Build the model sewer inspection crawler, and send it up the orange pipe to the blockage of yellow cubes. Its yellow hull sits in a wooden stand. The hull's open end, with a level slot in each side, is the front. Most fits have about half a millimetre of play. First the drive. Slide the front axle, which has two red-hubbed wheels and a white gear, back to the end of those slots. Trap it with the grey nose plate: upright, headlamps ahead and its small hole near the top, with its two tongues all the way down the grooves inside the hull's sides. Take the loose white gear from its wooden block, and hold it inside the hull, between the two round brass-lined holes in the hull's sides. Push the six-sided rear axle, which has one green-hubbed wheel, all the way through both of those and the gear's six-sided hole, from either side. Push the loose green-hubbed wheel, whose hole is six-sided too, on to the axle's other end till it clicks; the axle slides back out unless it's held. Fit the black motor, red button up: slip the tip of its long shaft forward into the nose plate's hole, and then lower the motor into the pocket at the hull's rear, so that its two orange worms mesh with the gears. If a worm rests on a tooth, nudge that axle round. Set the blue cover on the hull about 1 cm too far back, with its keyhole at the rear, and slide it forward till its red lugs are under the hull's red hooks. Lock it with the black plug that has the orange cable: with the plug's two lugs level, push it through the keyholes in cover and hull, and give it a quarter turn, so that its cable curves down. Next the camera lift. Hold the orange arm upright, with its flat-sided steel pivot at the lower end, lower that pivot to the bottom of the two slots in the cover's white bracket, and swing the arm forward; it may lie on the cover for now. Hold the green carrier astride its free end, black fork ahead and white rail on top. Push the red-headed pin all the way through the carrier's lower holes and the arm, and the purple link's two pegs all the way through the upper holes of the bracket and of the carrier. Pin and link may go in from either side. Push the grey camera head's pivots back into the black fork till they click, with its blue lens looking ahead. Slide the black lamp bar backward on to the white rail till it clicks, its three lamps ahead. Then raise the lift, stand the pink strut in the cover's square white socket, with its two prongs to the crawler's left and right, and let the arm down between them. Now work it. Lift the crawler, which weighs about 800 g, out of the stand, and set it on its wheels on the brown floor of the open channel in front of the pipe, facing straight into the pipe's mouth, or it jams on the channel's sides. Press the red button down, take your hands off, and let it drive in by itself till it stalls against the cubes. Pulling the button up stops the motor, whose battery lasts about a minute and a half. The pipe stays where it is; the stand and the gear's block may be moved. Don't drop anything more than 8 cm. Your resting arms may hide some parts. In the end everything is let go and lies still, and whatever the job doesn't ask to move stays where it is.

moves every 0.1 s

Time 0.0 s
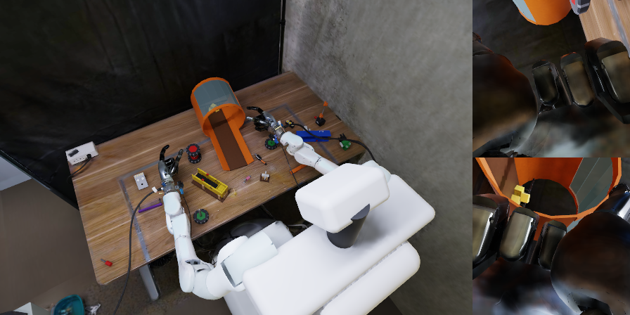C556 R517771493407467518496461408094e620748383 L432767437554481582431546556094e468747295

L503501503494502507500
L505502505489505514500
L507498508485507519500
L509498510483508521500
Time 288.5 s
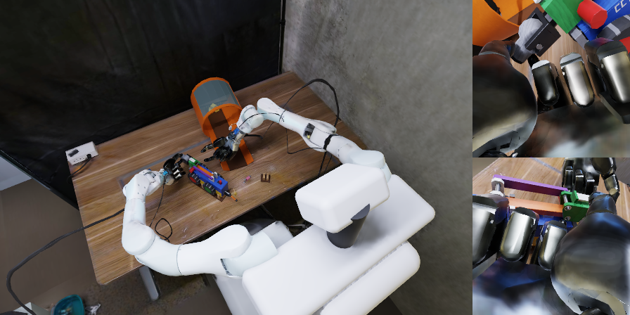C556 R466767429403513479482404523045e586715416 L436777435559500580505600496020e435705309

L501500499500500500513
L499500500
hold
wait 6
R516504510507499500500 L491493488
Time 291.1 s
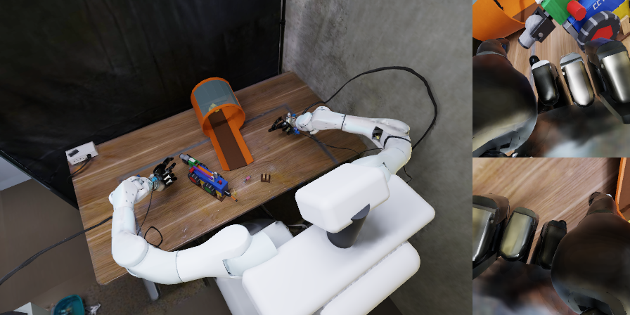C556 R554787485423562515453461421045e647704407 L428771424559500580505600496032e433699300

R556515531513508478500
R552515530511509477500
R551514531510511475500
R543512528507511477500
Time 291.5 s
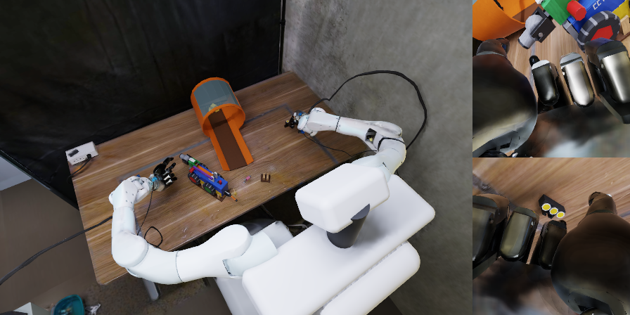C556 R575792497448579534436490424045e644708408 L428771424559500580505600496032e433699300

R534511525505510480500
R520516523503508485500
R509522520501506490500
R500516510500502496500
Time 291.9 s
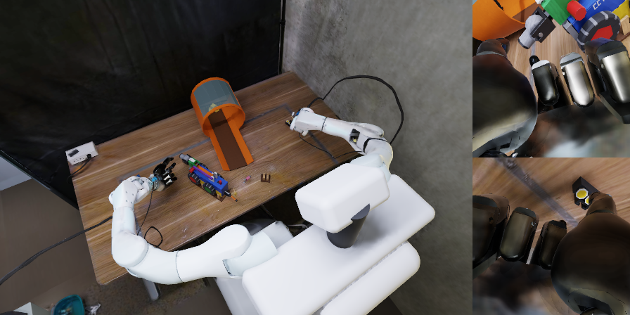C556 R587799506472586543427510432045e631716412 L428771424559500580505600496032e433699300

R498506503
R498500501
hold
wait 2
R497509503
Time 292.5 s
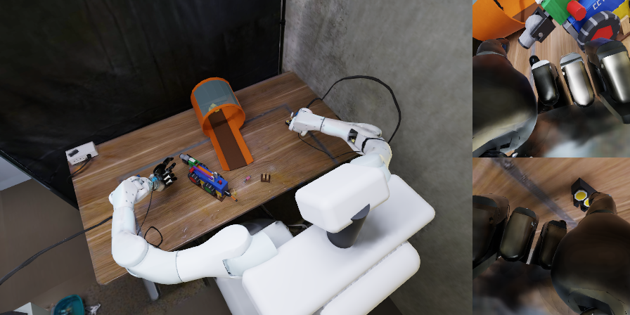C556 R586800507473586543427510432045e629716412 L428771424559500580505600496032e433699300

R495515506500499500500
R495517505
R496513505500499499500
R497509504
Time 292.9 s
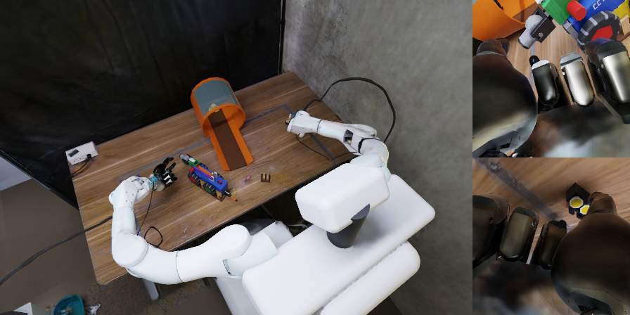C556 R585805510473586543428511432046e626718413 L428771424559500580505600496032e433699300

R496507503
R497507503
R497507503
R497507502
